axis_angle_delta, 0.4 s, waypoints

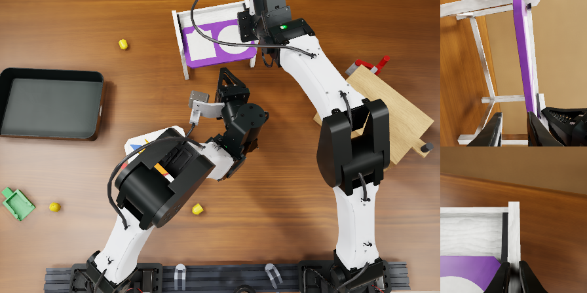R 593 -62 146, 71 15 -69, 20 -98 -1, 10. L 456 8 114, 97 23 -11, 15 -13 98, 21. Camera 29 22 903, 30 0 -95, -1 -100 0

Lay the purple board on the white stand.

right position: 0.0 0.0 0.0; gripper: 0.0
left position: -0.7 -0.6 -0.2; rotation: 0.99 0.09 -0.08 21.5; gripper: 1.5
